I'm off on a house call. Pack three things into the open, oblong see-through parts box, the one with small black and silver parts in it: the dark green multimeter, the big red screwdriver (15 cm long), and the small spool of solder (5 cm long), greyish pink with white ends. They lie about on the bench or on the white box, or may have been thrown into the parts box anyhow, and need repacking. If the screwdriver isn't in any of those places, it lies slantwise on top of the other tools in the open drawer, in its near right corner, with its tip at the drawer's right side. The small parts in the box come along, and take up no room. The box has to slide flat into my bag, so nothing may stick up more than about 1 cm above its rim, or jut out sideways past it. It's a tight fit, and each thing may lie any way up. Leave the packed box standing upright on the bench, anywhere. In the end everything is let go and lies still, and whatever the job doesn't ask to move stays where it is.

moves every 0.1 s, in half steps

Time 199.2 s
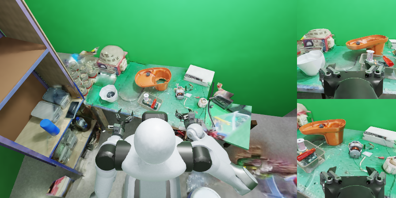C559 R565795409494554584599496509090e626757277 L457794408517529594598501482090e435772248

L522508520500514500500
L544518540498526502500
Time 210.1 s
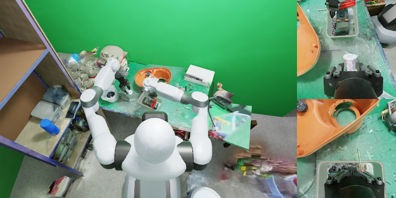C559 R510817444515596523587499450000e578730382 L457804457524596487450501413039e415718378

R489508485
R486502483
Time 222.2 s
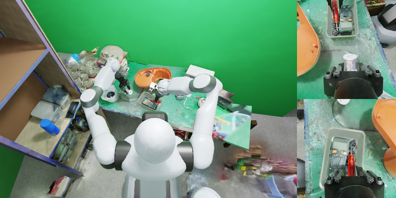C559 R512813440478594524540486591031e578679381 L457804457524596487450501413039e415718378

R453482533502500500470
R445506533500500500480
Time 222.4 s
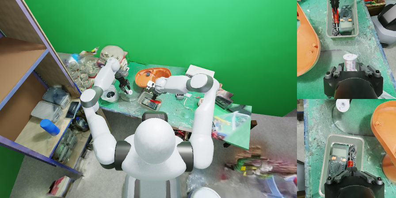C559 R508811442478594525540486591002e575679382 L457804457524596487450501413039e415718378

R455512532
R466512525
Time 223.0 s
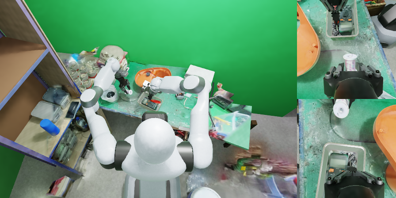C559 R500816447478594524540486591000e567686385 L457804457524596487450501413039e415718378

R496508502
R494506497
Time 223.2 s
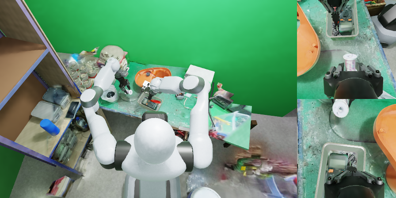C559 R500817447478594525540486590000e567687385 L457804457524596487450501413039e415718378

R493504493
R491502489
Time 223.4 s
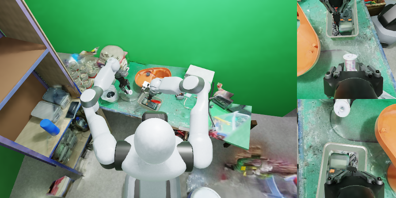C559 R499818446478594525540486590000e567687386 L457804457524596487450501413039e415718378

R489500489
R491500489
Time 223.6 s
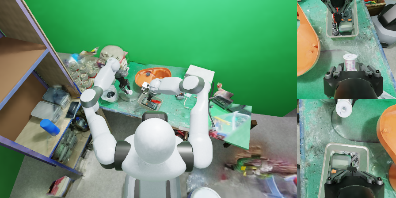C559 R498818445478594525540486590000e567687386 L457804457524596487450501413039e415718378

R493498495
R496498498
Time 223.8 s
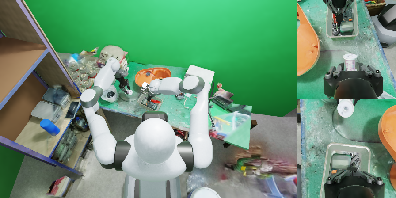C559 R498818444478594525540486590000e567687386 L457804457524596487450501413039e415718378

hold
hold
hold
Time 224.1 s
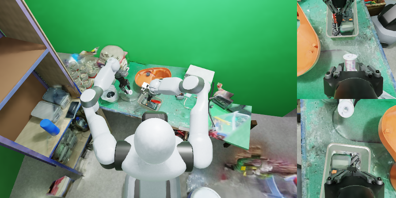C559 R498818444478594525540486590000e567687386 L457804457524596487450501413039e415718378

hold
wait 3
R508470501
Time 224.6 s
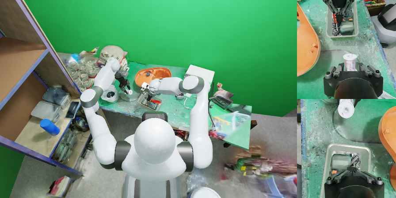C559 R498817444478594525540486591000e567686385 L457804457524596487450501413039e415718378

R516440500
R516444500
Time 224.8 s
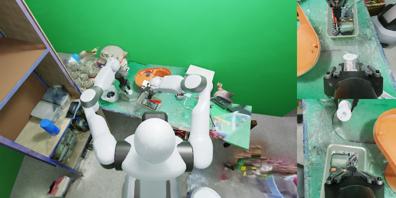C559 R499812445478594525540485590000e568682384 L457804457524596487450501413039e415718378

R530466481 Le502480504
R549478463 Le503474506
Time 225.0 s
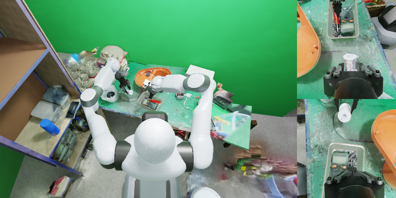C559 R503807442478594525540485590000e572678382 L457804456525596487451501413039e415717378

R555478465 L492500503
R555484461500500500540
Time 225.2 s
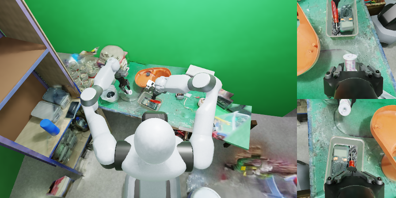C559 R508805439478594525540485590004e578675380 L456803457524596488450501413039e415716378

R558488456500500500540
R560490456500498498540e536460473
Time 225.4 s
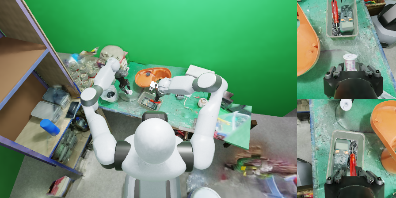C559 R514804435478594525540485590033e583672377 L457804456524596487450501413039e415715379

R558488456500498500540e529458469 L522498496505500508490e496462502
R562488456500500500540 L544496494510500517490e496450502
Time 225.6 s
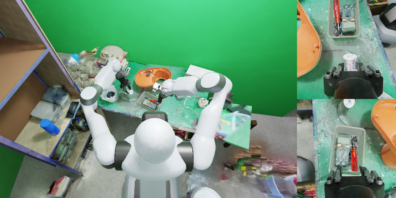C559 R520802431478594526540485590059e586667374 L459803457521597490452502412039e415712379

R562492456498500498539 L551494485510502521490
R558490456498500498524 L553496483512502519490
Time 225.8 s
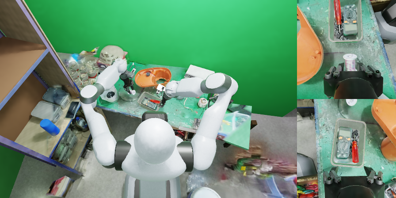C559 R526801427478594525540485591083e590665371 L464803456514599494452501412039e415708379

R558488454500500500511e531462463 L553496485512502519490
R558488456e527462461 L555494485510504517490
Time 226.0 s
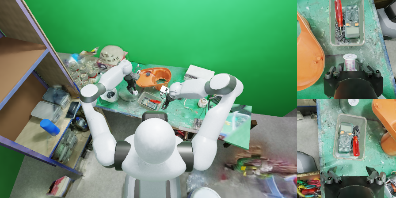C559 R531800423478594526540485590089e594661367 L469802455507600498452502412039e416706380

R562488454 L557496487512502519490
R562488456 L553496487512502519490e538462517
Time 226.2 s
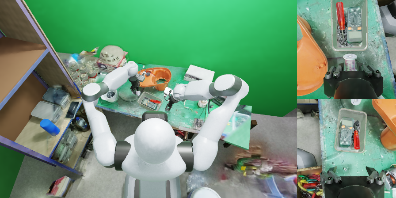C559 R538798419478594526540484590089e597658363 L475801454500600503452503412039e420704381

R558490454 L555496485510502519490e546462518
R556490457 L547496488512502521490
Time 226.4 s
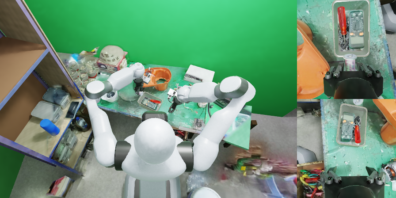C559 R543797415478594526540484591089e602656358 L480801453493600507451503413039e425701383

R552490457e532478455 L545498488512502519490
R547490463e524478460 L541498488507502515490
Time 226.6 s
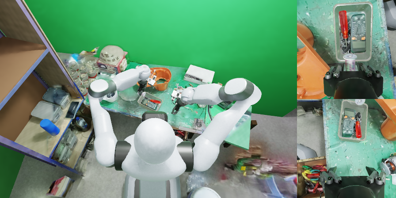C559 R549796412478594526540484591089e605654354 L485800452487599511451503413039e429699385

R537492470 L529498491505500512490
R519498484 L522498494507500511490
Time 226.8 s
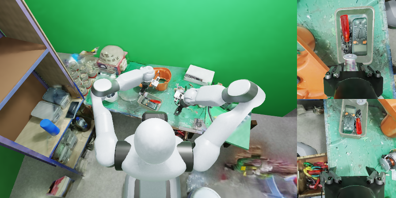C559 R552795409478594526540484590089e607653351 L488800451483598513451503413039e433698386

R503500494 L520498494507500511490e537478507
L521500492505500510490e539478506
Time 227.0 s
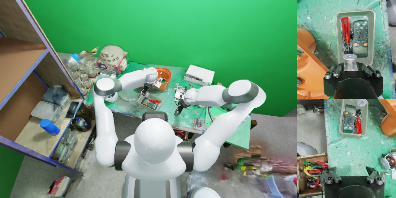C559 R552795409478594526540485590089e607653351 L491799450480597515451504413039e436697386

L514498497505500508490
L510500497503500508490
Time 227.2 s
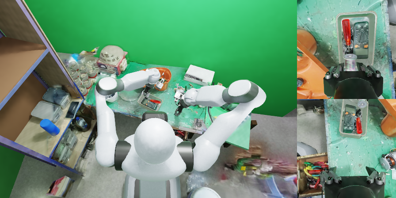C559 R552795409478594526540485590089e607653351 L493799450478596517450504413039e439696387

Re488492503 L510500497503500506490
Re488492503 L510500499503498506490
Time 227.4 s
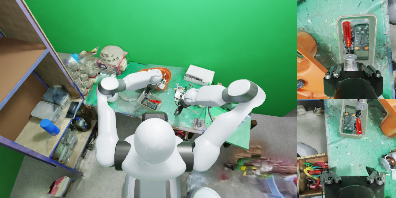C559 R552795409478594526540485590089e606652351 L495799449476596517450503413039e442695387

R502502498 L506498499505498508490
L506498499503500506490
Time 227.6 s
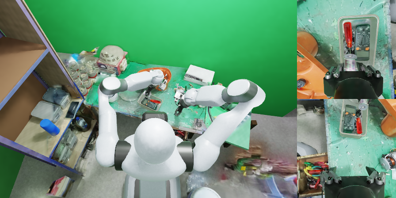C559 R552795409478594526540485590089e606652351 L496799450474595519451504413039e443695387

hold
L494500501
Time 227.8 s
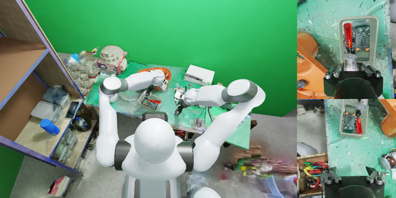C559 R552795409478594525540485590089e606652351 L497799449474595519450503413039e444695388

L494502501
L494502501
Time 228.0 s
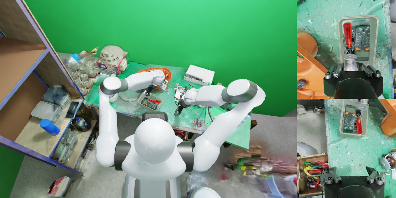C559 R552795409478594525540485591089e605652351 L496799449473595519450503413039e444695388

Le504490500
Le504490500
